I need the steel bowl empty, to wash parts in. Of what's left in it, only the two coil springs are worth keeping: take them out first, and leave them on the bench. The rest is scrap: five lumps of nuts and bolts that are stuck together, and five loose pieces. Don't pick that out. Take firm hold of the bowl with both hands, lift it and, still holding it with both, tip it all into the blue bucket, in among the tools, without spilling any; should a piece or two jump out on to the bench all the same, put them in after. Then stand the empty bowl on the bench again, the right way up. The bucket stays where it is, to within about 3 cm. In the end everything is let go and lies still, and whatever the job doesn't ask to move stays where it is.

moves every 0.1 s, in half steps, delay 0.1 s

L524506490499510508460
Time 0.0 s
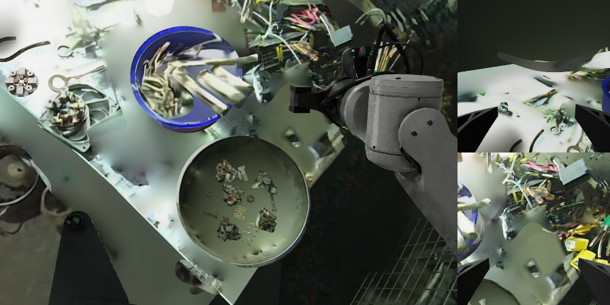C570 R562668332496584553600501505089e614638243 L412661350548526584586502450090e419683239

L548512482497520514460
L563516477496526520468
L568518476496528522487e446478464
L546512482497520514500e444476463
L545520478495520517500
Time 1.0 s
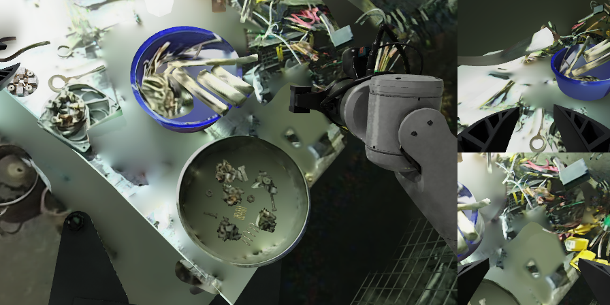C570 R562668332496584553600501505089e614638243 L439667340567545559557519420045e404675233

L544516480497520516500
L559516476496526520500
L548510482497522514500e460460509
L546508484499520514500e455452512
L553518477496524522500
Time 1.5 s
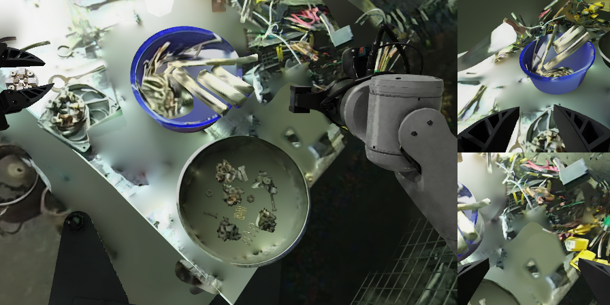C570 R562668332496584553600501505089e614638243 L450670335570555545540523411045e396667235

L546512480497522516500
L546506484499522514500
L559512480499526518500e476454540
L546508484499520514500e476454532
L542506483499520516500
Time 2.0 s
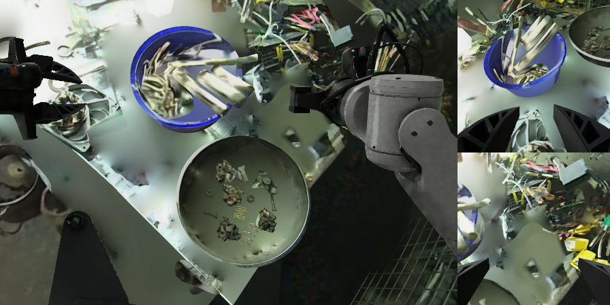C570 R562668332496584553600501505089e614638243 L464674330569566529517524405045e391658243

L557512478496526520500
L548504484499520514500
L547500488502520513500e503474547
L559508480499526518500e511472561
L543504488499520514500
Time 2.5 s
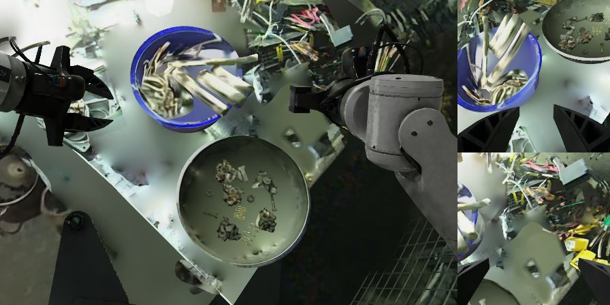C570 R562668332496584553600501505089e614638243 L476678324563577513494521402045e391652254

L547498490502520513500
L558510482499524516500
L554504486500520512500e522476555
L553502487500520512500e524468557
L552508485499524518500
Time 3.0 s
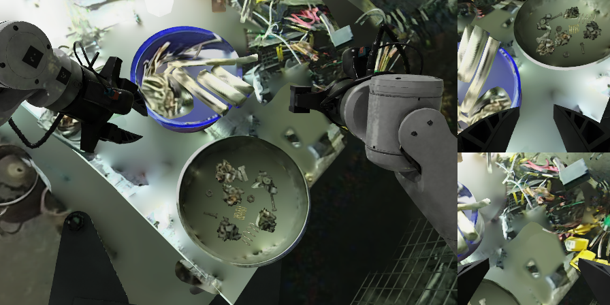C570 R562668332496584553600501505089e614638243 L488681320555584501475518405045e398649268

L547502486500520512500
L552502485500522512500
L561510481497526518500e555466567
L554504484498520512500e543458555
L544500492502518513500
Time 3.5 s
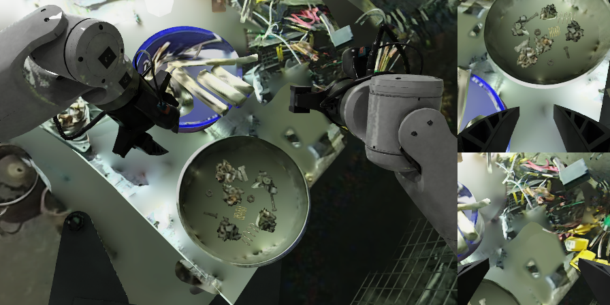C570 R562668332496584553600501505089e614638243 L500683315543589490456511411045e408645281

L545506488499520514500
L552508483499522514500
L532502492501512508500e531464530
L523500494501510506500e522460524
L519502497501510508500
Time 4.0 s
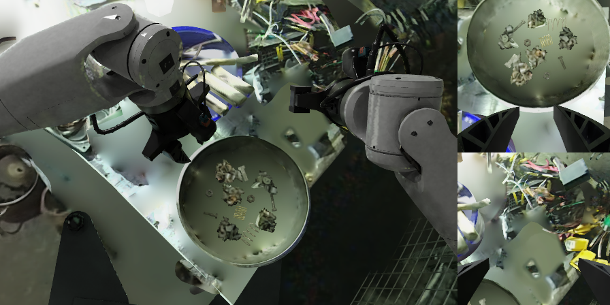C570 R562668332496584553600501505089e614638243 L509685312532593483442505418045e419637290

L523502494499510506500
L521502494499508506500
L517502497501508504500e519462516
L515502497501506504500e514454515
L508500501501504504500
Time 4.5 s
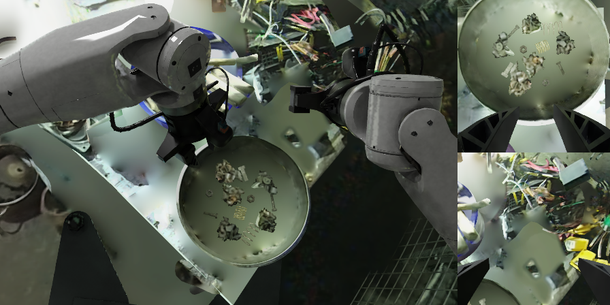C570 R562668332496584553600501505089e614638243 L514686310526594480437502423045e424632294

L510500500501504504500
L511502498499506504500
L511500498e513464508
L506500499e505466505
L497496506
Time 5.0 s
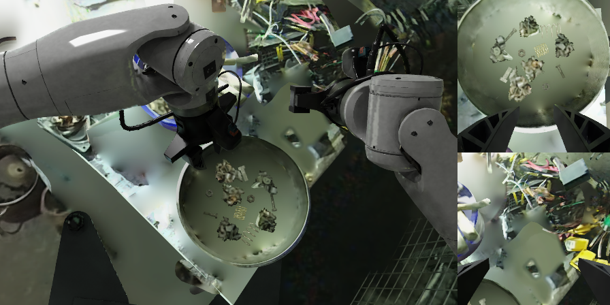C570 R562668332496584553600501505089e614638243 L516687309524595479434500425045e427627296

hold
hold
hold
L508508491506514501492
L513514482509528504492
L521518475513536505500
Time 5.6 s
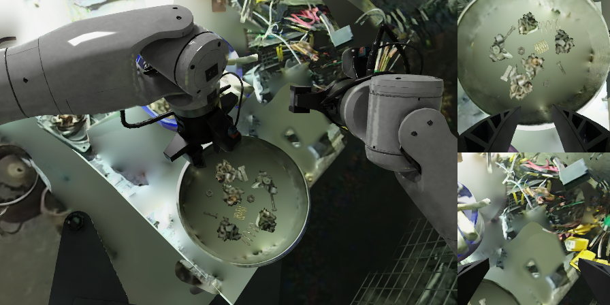C570 R562668332496584553600501505089e614638243 L517687309522596480430501429040e428624296

L523518476513538505500e535462510
L523518474513538505500e537456511
L518516477515538505500
L521516475515538505500
L521518473515538505500
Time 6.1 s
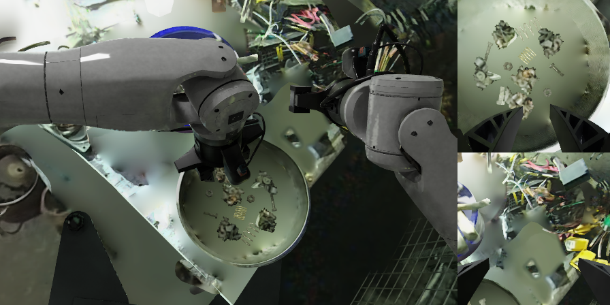C570 R562668332496584553600501505089e614638243 L522693302512598487409505459038e437618298

L523518474513538505500e542466504
L523520474513538505500e544462502
L520516479515538505500
L521518475515538505500
L521520473513538505500
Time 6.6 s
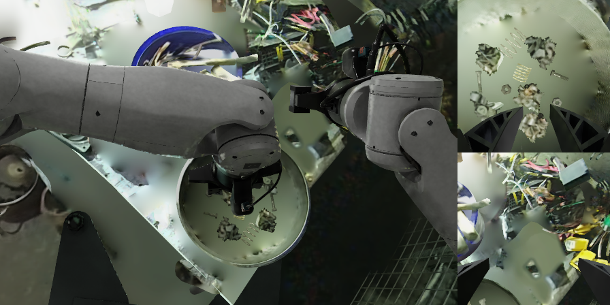C570 R562668332496584553600501505089e614638243 L527697297505600497400505492038e447613299

L522520471513538505500
L521520473513538505500e546474494
L522520471513540505500e548474493
L513528484511526504500
L508536489506512501500
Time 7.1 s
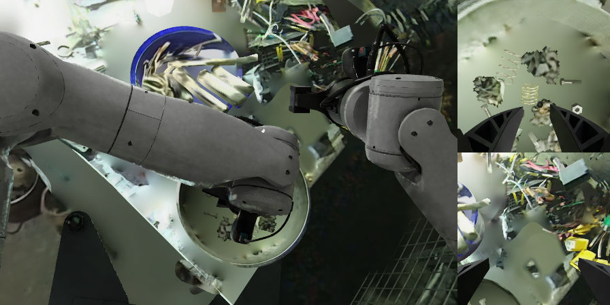C570 R562668332496584553600501505089e614638243 L532703291502600507403501523038e456610298

L503536494
L503528496
L503522496500502500500
L503520496
L501516496500504500500
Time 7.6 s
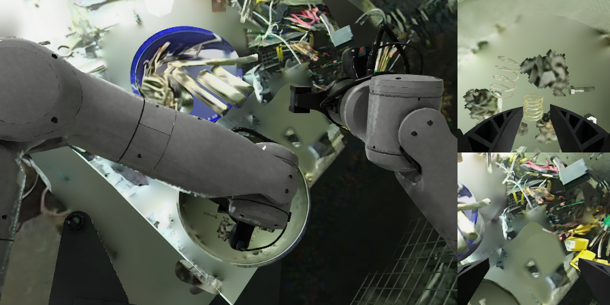C570 R562668332496584553600501505089e614638243 L532709291503600508403500526038e459613298

L501514496
L503514496
L503514496
L503512496502502500500
L502508498
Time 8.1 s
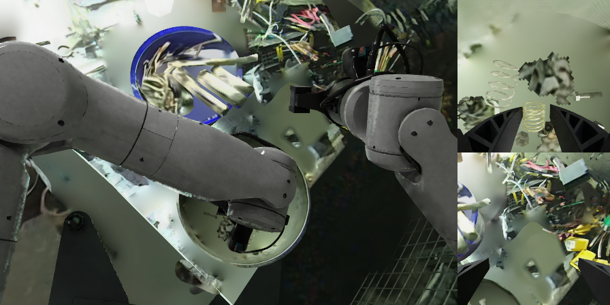C570 R562668332496584553600501505089e614638243 L533712290502600508404500527038e460614298

L502504498
L500500498
hold
L502500498500500500475
L502500500500500500475
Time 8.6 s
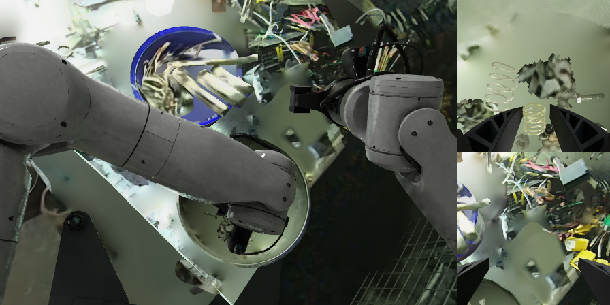C570 R562668332496584553600501505089e614638243 L533713290502600508404500528027e460614298

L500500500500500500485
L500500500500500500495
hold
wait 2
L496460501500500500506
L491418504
